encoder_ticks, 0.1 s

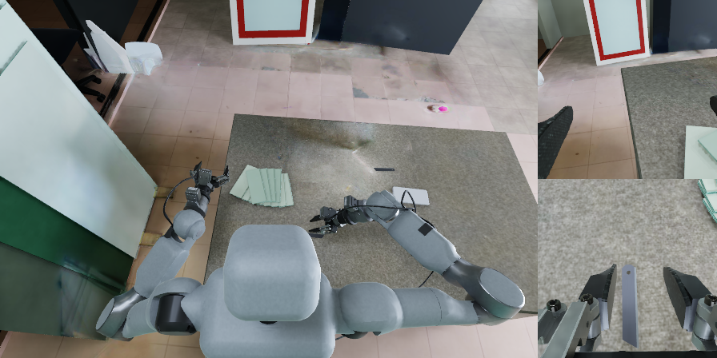R joints 16 5 -60 118 44 -21 -54, 339 -167 77, 8 62 -78, 99 -11 1, 41. L joints 64 -47 -21 -131 -51 32 -29, 545 214 187, 96 -14 -25, -14 -99 -1, 100. Camera -100 9 1149, 52 -1 -86, 2 -100 2
2230,2100,1360,3396,2547,1808,1437,41,2775,1511,1814,556,1465,2415,1723,100

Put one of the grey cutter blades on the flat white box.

2204,2100,1335,3368,2514,1859,1432,40,2775,1511,1814,556,1465,2415,1723,100
